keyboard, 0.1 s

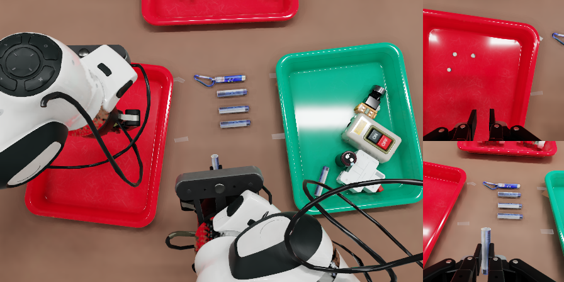R -5 751 45, -7 81 58, 99 0 12, 12. L -196 736 127, -2 100 0, 100 2 3, 21. Camera 865, -2 99 14, 100 2 0

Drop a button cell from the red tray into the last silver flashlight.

R> d2 w5 k4 q4 l1 x12 L> a16 f12 w15 x1
